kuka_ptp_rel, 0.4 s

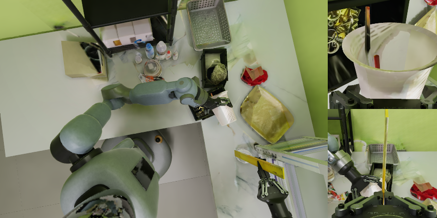R joints 64 -7 -80 112 68 -33 -52, 432 -243 400, 44 74 -50, 86 -51 -1, 3. L joints 34 -71 0 -102 -145 -10 -65, 530 -64 137, 41 -67 -63, 75 -14 64, 94. Camera 258 89 1052, 5 5 -100, 78 -62 1

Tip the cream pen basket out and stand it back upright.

R: GRIP(0.0)
L: PTP_REL {A1 2.02, A2 0.58, A3 -3.53, A4 1.14, A5 -4.68, A6 3.33, A7 1.47}
L: GRIP(78.4)
